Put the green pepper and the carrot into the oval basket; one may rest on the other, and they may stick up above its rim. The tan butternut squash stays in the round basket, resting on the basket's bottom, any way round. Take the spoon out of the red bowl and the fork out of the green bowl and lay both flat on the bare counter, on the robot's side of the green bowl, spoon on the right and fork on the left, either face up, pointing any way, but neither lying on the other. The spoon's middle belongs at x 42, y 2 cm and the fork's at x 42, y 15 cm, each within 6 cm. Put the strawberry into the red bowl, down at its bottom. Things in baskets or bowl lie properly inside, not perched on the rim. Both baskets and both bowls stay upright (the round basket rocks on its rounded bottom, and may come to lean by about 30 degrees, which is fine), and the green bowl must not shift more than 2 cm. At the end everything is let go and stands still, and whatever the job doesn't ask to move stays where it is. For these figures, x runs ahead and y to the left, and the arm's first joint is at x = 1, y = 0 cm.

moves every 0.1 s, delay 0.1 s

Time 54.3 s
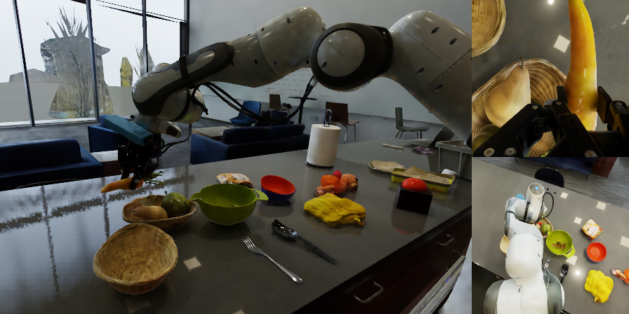C516 R429579432468594492415476547034e553490382

R503497494496501502490
R503497494496501502490
R503497494496501502490
R503497494496501502490
R503497494496501502490
R504497496497500502490
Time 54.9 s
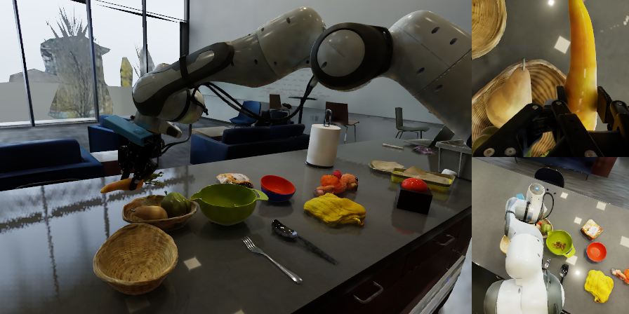C516 R429579432468594491416476548034e553490382

R504497498
R503498500
R502499500
hold
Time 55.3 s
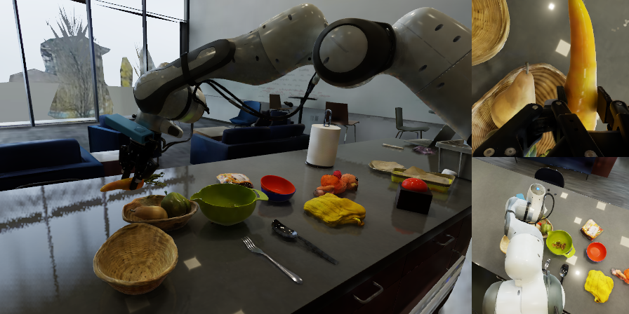C516 R430578431467594489416477550034e553489382

hold
hold
R498500501
R498500502
